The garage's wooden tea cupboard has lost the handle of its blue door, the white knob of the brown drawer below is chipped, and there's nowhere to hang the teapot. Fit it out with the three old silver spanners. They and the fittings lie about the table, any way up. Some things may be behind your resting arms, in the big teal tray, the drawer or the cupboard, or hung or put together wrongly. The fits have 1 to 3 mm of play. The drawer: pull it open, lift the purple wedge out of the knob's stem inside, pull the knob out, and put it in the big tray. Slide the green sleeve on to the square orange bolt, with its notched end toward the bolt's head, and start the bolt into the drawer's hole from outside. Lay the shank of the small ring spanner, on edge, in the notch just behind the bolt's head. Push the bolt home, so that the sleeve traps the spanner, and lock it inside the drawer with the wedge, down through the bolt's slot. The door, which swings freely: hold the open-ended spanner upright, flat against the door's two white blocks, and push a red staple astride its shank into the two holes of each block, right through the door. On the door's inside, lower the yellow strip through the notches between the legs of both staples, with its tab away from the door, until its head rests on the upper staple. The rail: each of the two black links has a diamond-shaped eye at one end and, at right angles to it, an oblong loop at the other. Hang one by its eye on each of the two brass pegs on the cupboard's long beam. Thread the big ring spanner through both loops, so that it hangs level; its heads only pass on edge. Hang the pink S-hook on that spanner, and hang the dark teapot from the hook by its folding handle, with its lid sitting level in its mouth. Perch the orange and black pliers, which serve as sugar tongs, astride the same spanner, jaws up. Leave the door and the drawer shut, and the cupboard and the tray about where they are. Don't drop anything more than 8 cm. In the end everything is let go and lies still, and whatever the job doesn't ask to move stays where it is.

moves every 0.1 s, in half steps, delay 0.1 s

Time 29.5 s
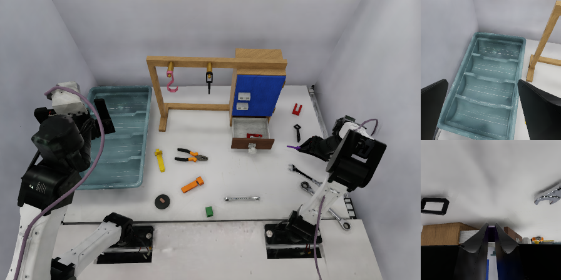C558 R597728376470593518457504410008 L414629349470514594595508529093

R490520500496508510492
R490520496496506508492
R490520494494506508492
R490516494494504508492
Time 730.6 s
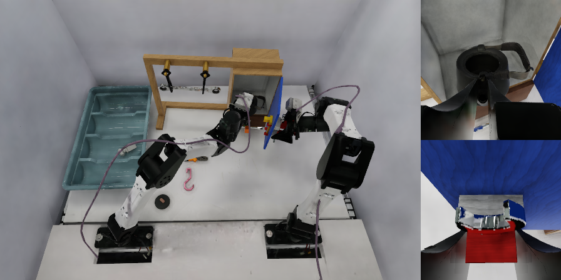C558 R559693378409537520521500598046 L536693411541501591591501459014

L500538500494500506490
L500538500494500506490
L500538500494500506490
L500538500494500506490
L500538500494500506490
L498536500494500506490
L498534498492500508490
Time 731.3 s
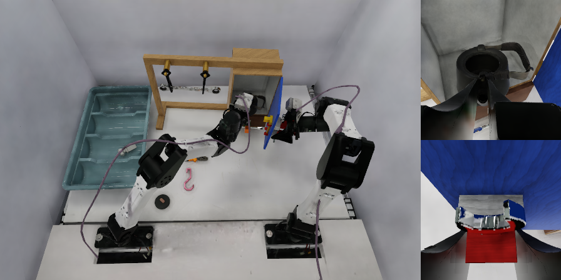C558 R559693378409537520521500598046 L537693412541499591591501459014

L498534498492500508490
L498534498492500508490
L498534498492500508490
L498534498492500508490
L498534502492500508490
L500532506492500508490
L502530508492500508490
L505528512492500508490
L505528512492500508490
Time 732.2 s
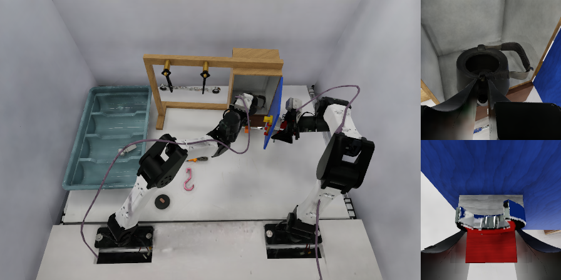C558 R559693378409537520521500598046 L537693412541499591591500459014

L502528510492500510490
L500528508490500510490
L498528508490500510490
L498526506490500510490
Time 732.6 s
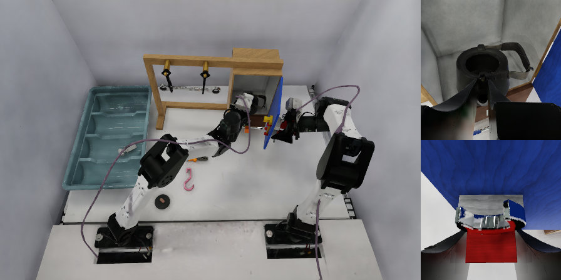C558 R559693378409537520521500598046 L537693412541498591591500459014

L500526506490500510490
L498526506490500510490
L498526506490500510490
L498526506490500510490
L498528506490500510490
L498526506490500510490
L498528506490500510490
L498528506492500510490
L498528506492500510490
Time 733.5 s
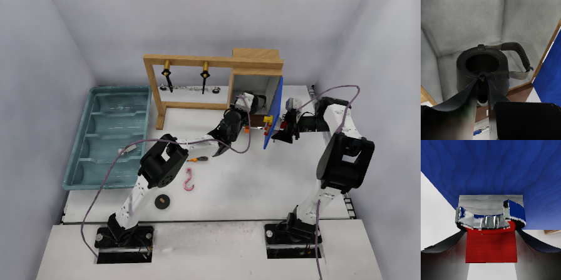C558 R559693378409537520521500598046 L537693412541499591591500459014

L498528506492500508490
L498528506492500508490
L498528506492500508490
L498528506492500508490
L498528506492500508490
L498528506492500508490
L498526506492500508490
L498528506492500510490
L498526504492500508490
L496528504492500510490
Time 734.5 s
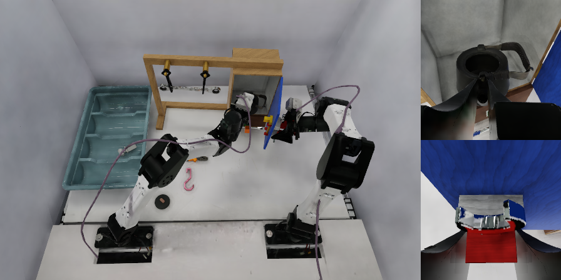C558 R559693378409537520521500598046 L538693413541499591591500459014

L496526504492500508490
L496526504492500508490
L496526502492500508490
L496526502492500508490
L496526504492500508490
L496526504492500510514
L496526502492500508500
L496526504492500508500
L496524504492500508489
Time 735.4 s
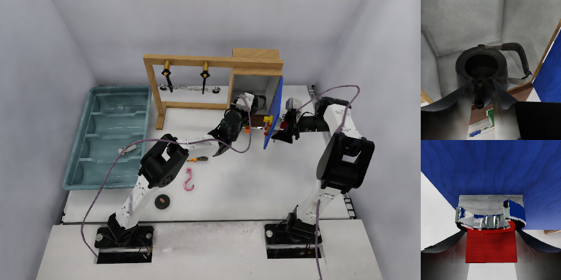C558 R559693378409537520521500598046 L538694413541499591591500459026

L496524504492500508487
L496524504492500508490
L496524502492500508500
L496524502492500508500
